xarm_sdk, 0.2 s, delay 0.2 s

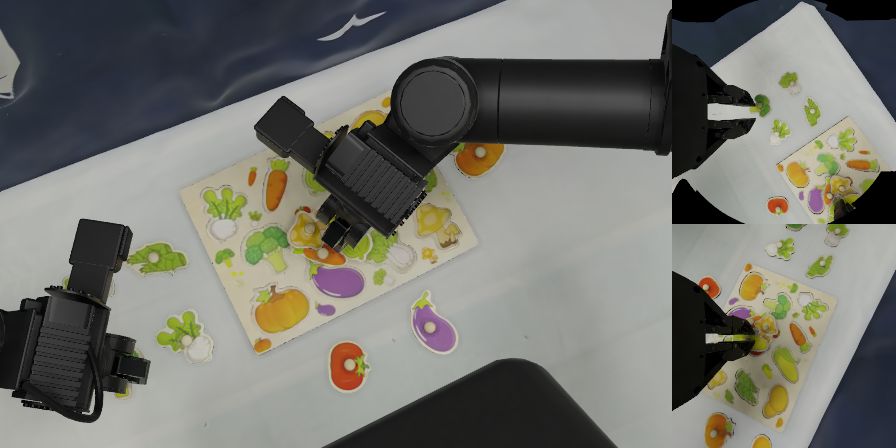R 354 -64 26, 3 11 -99, 49 -87 -8, 12. L 288 226 74, 0 0 -100, -50 -86 0, 25. Camera 141 32 1088, 20 -8 -98, -36 -93 0
right.set_servo_cartesian([354.4, -64.4, 25.5, -175.2, -4.5, 29.3])
right.set_gripper_position(95)
left.set_servo_cartesian([288.2, 226.3, 73.7, -179.8, 0.0, -30.2])
left.set_gripper_position(198)

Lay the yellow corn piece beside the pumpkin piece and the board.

right.set_servo_cartesian([342.4, -111.7, 67.7, -176.3, -3.7, 29.4])
right.set_gripper_position(0)
left.set_gripper_position(203)
